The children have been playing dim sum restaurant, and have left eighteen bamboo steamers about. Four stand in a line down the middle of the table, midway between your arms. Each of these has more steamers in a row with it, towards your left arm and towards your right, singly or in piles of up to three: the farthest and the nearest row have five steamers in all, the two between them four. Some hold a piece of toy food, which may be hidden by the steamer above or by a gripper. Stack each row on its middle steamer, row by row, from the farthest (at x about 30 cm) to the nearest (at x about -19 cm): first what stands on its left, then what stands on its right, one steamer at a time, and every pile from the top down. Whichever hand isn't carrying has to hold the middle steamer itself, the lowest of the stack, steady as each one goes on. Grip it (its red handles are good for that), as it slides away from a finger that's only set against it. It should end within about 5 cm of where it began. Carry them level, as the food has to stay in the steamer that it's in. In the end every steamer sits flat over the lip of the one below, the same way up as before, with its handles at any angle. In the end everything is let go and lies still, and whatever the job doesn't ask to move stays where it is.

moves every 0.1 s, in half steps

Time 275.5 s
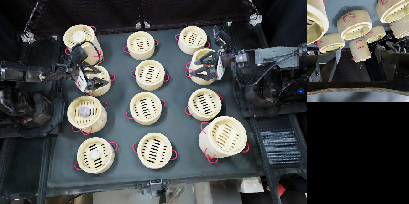C569 R537657343416551520460466415062 L449667342569565531445519581061

R490502515500502503500 L487488513489490500471
R480504531500506506500 L474478525477480500471
R468506550501508507500 L458456549469468499483
R458504563504508510500 L447442563465462501500
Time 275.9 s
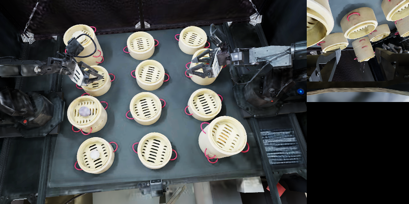C569 R534660348416550522457466416062 L443665346565571528435531570033

R448504578510504510500 L432434574463456508500
R441504585515498507500 L421430579463452513500
R439514592520488503500 L409434582463450519500
R436518595523478500500 L402438586461448523500
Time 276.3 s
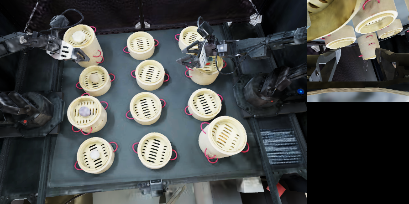C569 R525665363415547524460472413062 L430655359549583526416538538033

R437524599524470499500 L399450589458446529500
R440526599524464499500 L399462589457444533500
R443530594523456500500 L411478586458450532500
R445530592521452502500 L418490582461454529500
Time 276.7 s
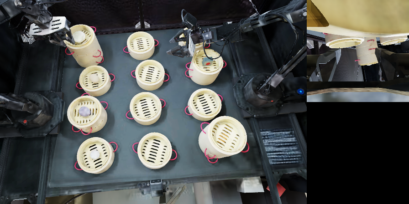C569 R515672381412547510481485403062 L414651373524596512403525499033

R452530588521450502500 L438504571468464525500
R456530584521450502500 L455510563474474522500
R463526574520454500500 L477506539486486514500
R466524566517456500500 L488496522494494506500
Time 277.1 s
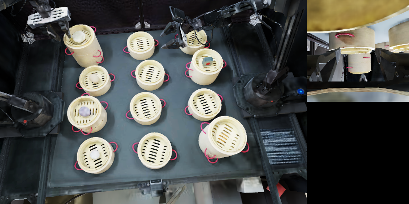C569 R509680394412547492507494400062 L408654381512599499402511483033

R472518552514464500500 L494488511
R477512542510472502500 L493486510
R484498527506486503500 L494488511504496499500
R491486517504494504500 L496488510
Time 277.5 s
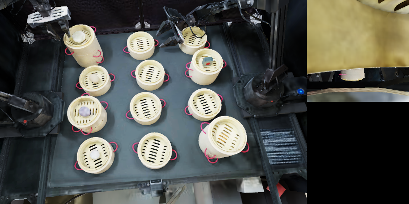C569 R506687400416549477525498403062 L407654382511599498402511483033

R494478511 L496490507
R494474511 L499492504
R494474511 L499494501
R496476510 L500494500
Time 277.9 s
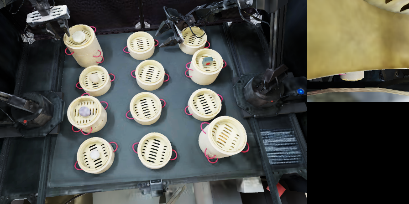C569 R505687401416549477526499403062 L407653383512599498402511482033

R496478510 L500496500
R496478507
R497482503
R499488504
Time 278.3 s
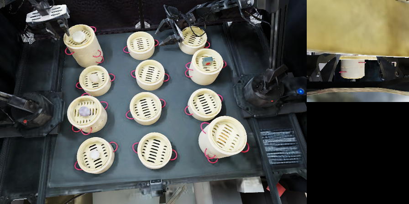C569 R505685401415548478526500403062 L407653383512599499402511482033

R499492501
hold
hold
hold
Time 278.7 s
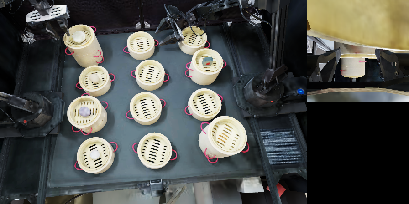C569 R505684402415548478525501403062 L407653383512599499402511482033

hold
R497504500 L500508500
R493508498 L500516500
R487518496 L499530499
R480528494 L499544496
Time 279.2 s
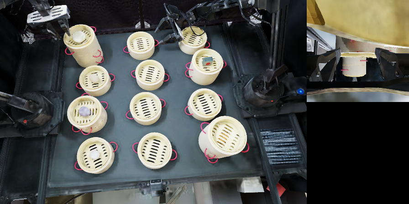C569 R504684403414547479524501403062 L407654384512599501402512482033

R475538488 L497548494
R468540484 L499546493
R476534484 L499534493
R485524487 L499524493
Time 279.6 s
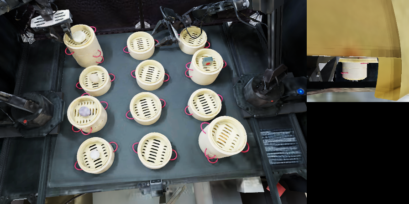C569 R500687402414547479524501403062 L407659384512599502403512481033

R496520490 L499516493
R496518490 L499514493
R497518491 L499510496
R497518491 L499506496
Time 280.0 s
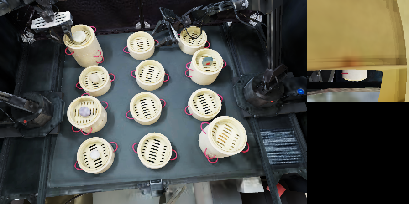C569 R500688402414547479524501403062 L407661383512599500402511482033

R497516491
R497508494
R497502497
hold
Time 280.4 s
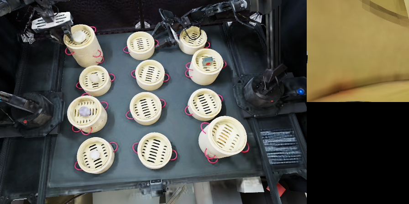C569 R500689401415548478525500403062 L407661383512599499402511482033

hold
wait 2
R501502499499500499460 L500500500500500500467
R501500499500500500460 L500502500500500500467
R500500500500502500460 L499500499500502500482
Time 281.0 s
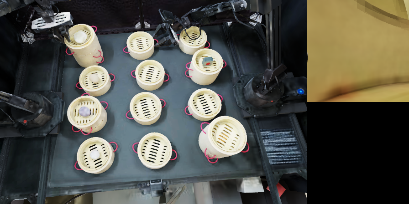C569 R500689401415548478525500403041 L407661383512599499402511482012

R500500500500502500460 L501500499500502500489
R501500499500500500460 L501498499500500500489
R501500499500500500460 L501498499500500500489
L501490499
L501484499
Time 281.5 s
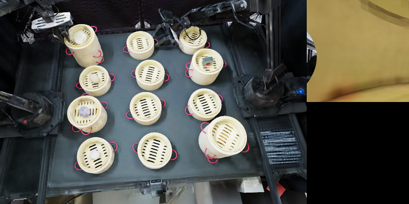C569 R500689401415548479525501403041 L407661383511599499402511482012

L500468500
L501448504
L530444510504502499490
L555448514507504499490
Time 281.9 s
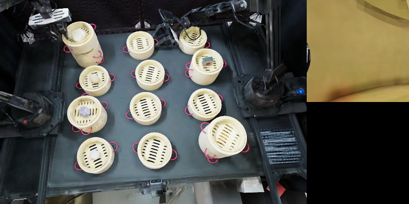C569 R500689401415548479524500403041 L407656382511599497402510482012

L589460517507508499490
L611472518504510499490
L627488519501508499490
L637500521
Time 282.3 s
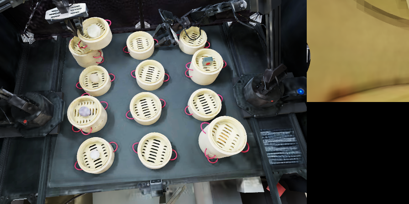C569 R500689401415548479524500403041 L424653385511599498402511485012

L643514518
L643522518504500499490
L638530517506498497490
L631534518506496497490
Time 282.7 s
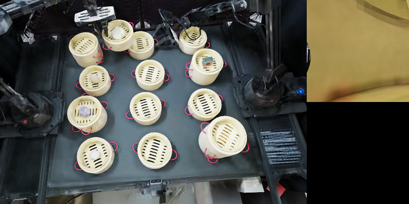C569 R500689401415548479524500403041 L447659387510599497402509485012

L614536520507496496490
L601534522510496490490
L573528524512498489490
L552524525512500489490
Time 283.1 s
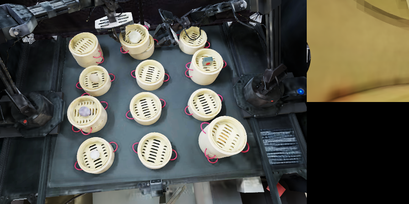C569 R500689401415548479525501403041 L464669390513599500402512483012

L529506519509500492490
L518490510507500493490
L511482506506500494490
L510482504504500496490
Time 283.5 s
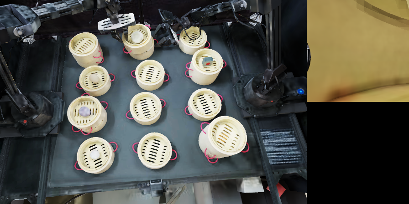C569 R500689401415548479525501403041 L466671392514599502403515483012

L510482502
L510482502
L507482502
L507484502
L504486501
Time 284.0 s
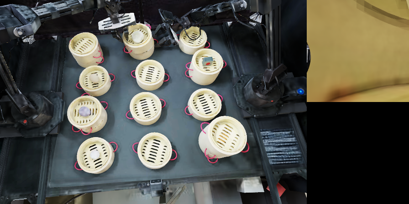C569 R500689401415548479525501403041 L467671392515599503403515483012

L504488501
L501492501
L501494501
L501494501
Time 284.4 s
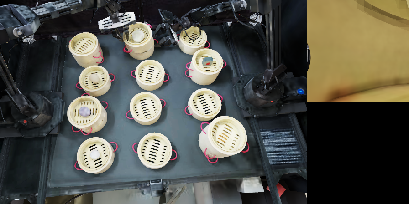C569 R500689401415548479524501403041 L467670392516599503403516483012

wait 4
L500504503
L503508503
L504510504
L503514506
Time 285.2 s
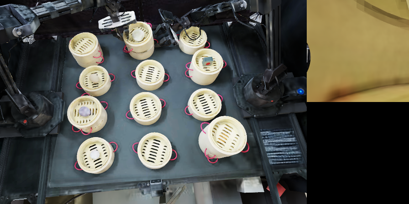C569 R500689401415548479525501403041 L468669392516599504403517483012

L504520504497500503490
L504522504
L503528503494500506490
L503528503493500507490
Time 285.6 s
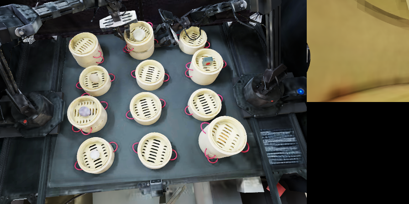C569 R500689401415548479525501403041 L469670393516599504403517483012

L503528503493500510490
L501526501491500511490
L501524501493500510490
L501524499491500508490
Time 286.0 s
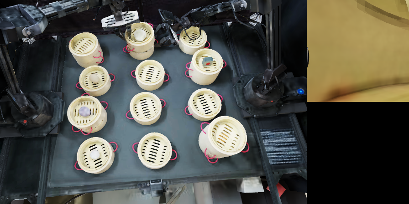C569 R500689401415548479525501403041 L469671394513599501402513482012

L500522500493500507490
L499520499494500506490
L499518499
L499518499
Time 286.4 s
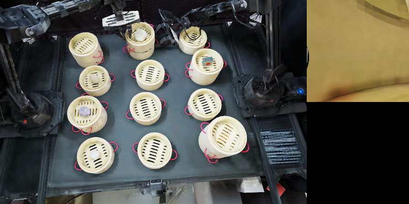C569 R500689401415548479525501403041 L470671394511599499402511482012

L499520499
L499514499
L499510499
L499504499
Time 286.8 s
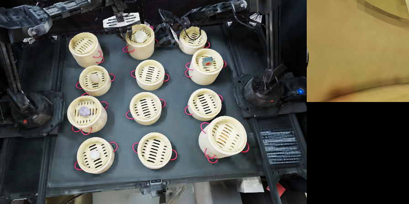C569 R500689401415548479525501403041 L469673394510600498402509482012

hold
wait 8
L500500500500500500521
L500500500500500500521
L500488500500500500516
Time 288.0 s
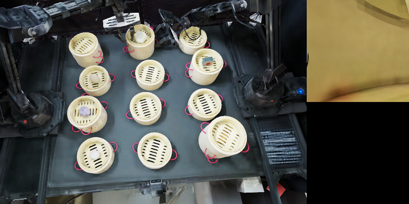C569 R500689401415548479525501403041 L470673394510600498402509482031

L499476501
L500456500
L503436503
L470428498501502499500
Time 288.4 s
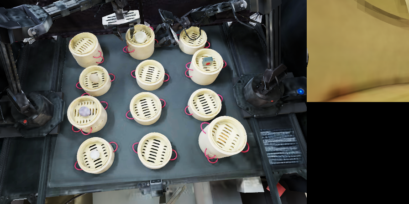C569 R500689401415548479525501403041 L469668393508600496402507482031

L436426492499502499500
L396434487496502499500
L364450486
L346464482497498497500
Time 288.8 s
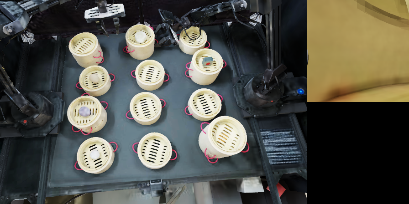C569 R500689401415548479525501403041 L452659390509599493402507484031

L339472477500498494500
L341486473503496494500
L343498473507494493500
L359514472509494494500
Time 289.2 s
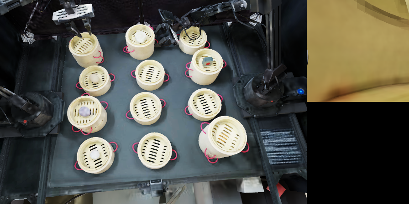C569 R500689401415548479525501403041 L428656387512599495402511483031

L372524474510494499500
L403540477507498502500
L427550482504502504500
L458536488
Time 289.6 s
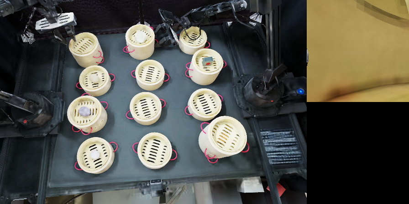C569 R500689401415548479525501403041 L410662383513599500402513482032

L479518493
L492506497
L493506498
L493506498
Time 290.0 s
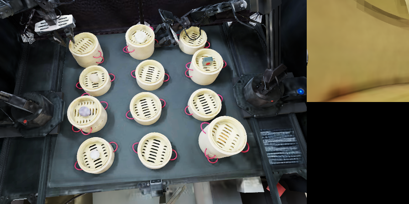C569 R500689401415548479525501403041 L408664383512599500402512482032

L493504498
L497502500
hold
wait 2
L500518500
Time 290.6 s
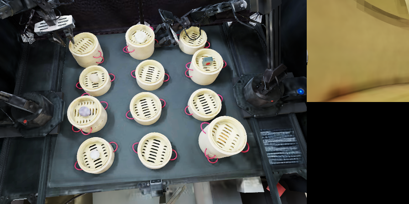C569 R500689401415548479525501403041 L408664383512599501402512482032

L500536500
L499548501
L500552500
L500536497
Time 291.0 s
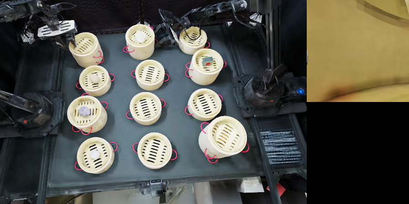C569 R500689401415548479525501403041 L407671383512599502402512483032

L500518497
L500510497
L501508499
L501508499
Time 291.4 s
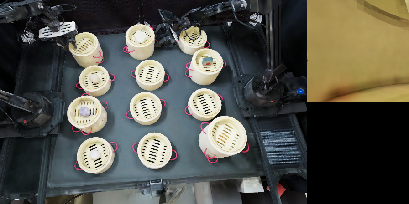C569 R500689401415548479525501403041 L407672383512599501402512483032

L501506499
hold
hold
hold
hold
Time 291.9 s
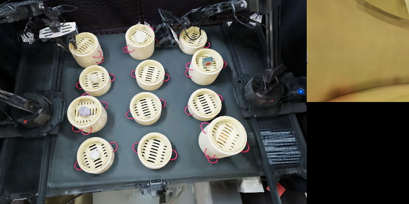C569 R500689401415548479525501403041 L407672382512599500402511482032

L500500500497500500469
L500502500497500500469
L499498501500500500482
L503496503501500499488
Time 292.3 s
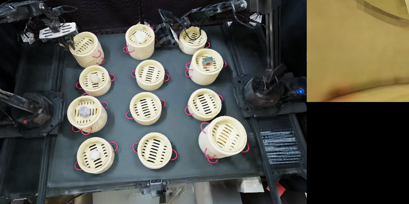C569 R500689401415548479525501403041 L407673382511599499402511482012

L503496503501500499489
L501494504500500500489
L500488503
L500482503
L501468501
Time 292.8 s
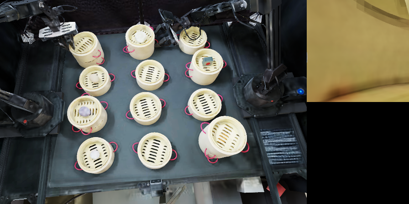C569 R500689401415548479525501403041 L407672382511599498402511482012

L500454503
L525442506504500499490
L551438509504504499490
L583436511503508500490
